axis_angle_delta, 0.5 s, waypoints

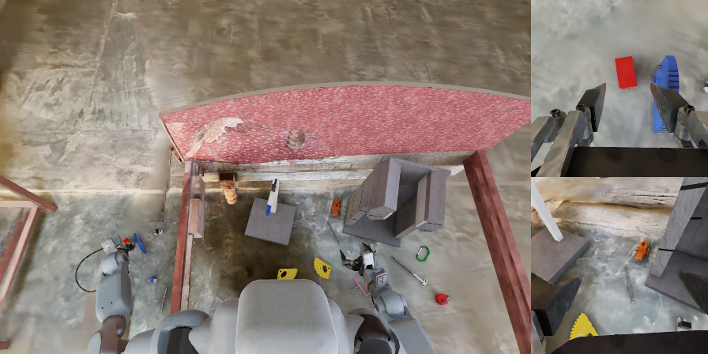R 312 -338 229, 80 22 -56, 27 -96 1, 101. L 362 681 70, 43 26 -87, 52 -85 0, 49. Camera 53 30 1549, 40 -1 -91, -1 -100 0

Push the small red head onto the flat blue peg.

left position: 1.8 1.2 -4.0; rotation: 0.50 0.62 0.61 0.2; gripper: 4.7
